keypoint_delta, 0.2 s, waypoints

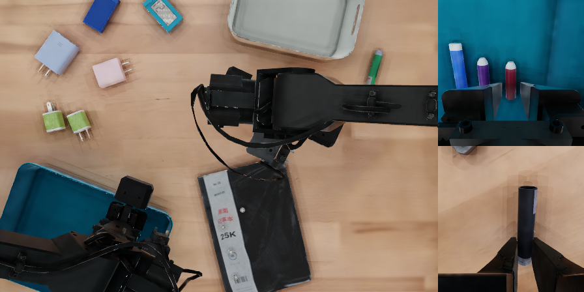R 99 831 26, 1 100 0, -91 1 42, 12. L -145 841 -171, 2 100 -1, 35 0 94, 22. Camera 858, 1 100 -4, 100 -1 0

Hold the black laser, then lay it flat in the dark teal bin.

R509480491457501509480496502 L499482501502500505498500495
